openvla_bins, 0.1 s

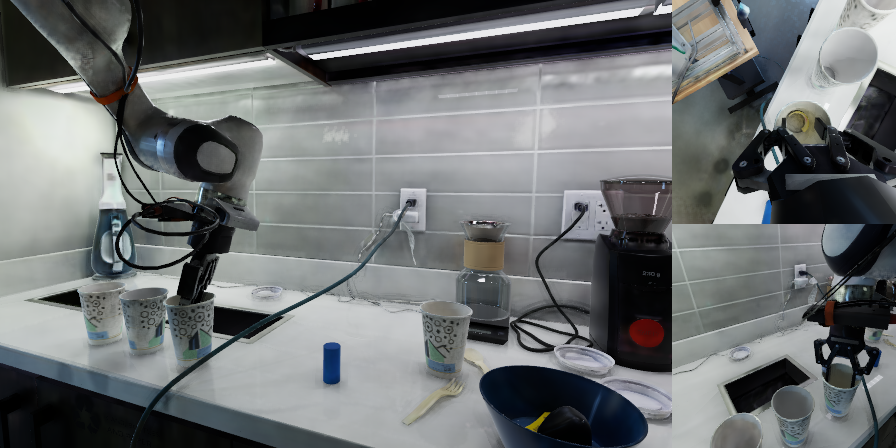R -266 152 680, -30 95 3, -7 -5 100, 50. Camera 327, 0 -99 -10

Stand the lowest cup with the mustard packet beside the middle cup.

128 128 128 128 127 128 151
